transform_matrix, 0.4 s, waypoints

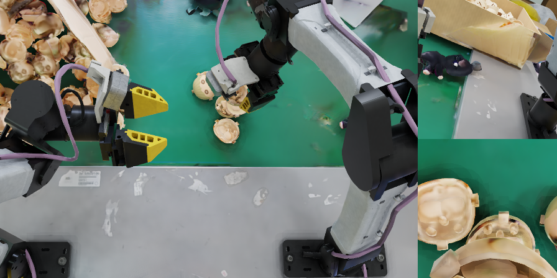R 312 -112 79, -20 38 -90, 86 50 2, 52. L 206 28 199, 0 -100 -1, -89 -1 45, 76. Camera -7 -8 849, 28 -6 -96, -1 -100 6
right matrix: -0.463 0.864 -0.197 0.312 0.776 0.503 0.380 -0.112 0.428 0.023 -0.904 0.079; gripper: 0.052
left matrix: 0.452 -0.892 0.004 0.206 -0.005 -0.007 -1.000 0.028 0.892 0.452 -0.008 0.199; gripper: 0.076

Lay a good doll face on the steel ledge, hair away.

right matrix: -0.507 0.859 0.073 0.283 0.661 0.333 0.673 -0.101 0.554 0.390 -0.736 0.120; gripper: 0.040
left matrix: 0.450 -0.893 -0.003 0.205 -0.006 0.000 -1.000 0.029 0.893 0.450 -0.005 0.199
